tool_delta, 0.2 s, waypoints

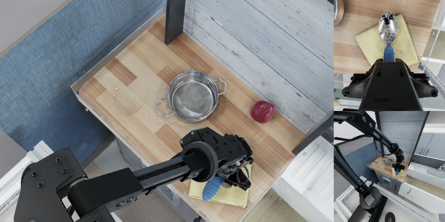R 89 725 151, 2 100 -1, 83 -2 -56, 21. Camera 770, 0 94 35, 100 0 0

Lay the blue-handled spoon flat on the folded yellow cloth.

R500500500500500500479
